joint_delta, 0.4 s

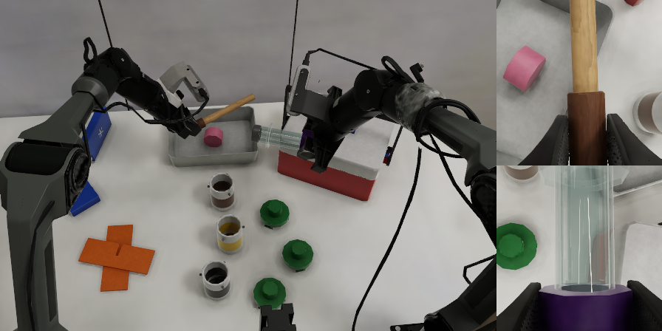R joints 20 93 -68 18 46 -64, 352 -134 198, 30 36 -88, 92 -34 18, 46. L joints -13 127 -106 -35 64 64, 461 78 144, 7 -55 -83, -91 -37 16, 20. Camera -211 34 919, 58 -6 -81, -10 -99 0

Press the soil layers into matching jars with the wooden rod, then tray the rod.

R499503498497494501454 L504567428541506693480
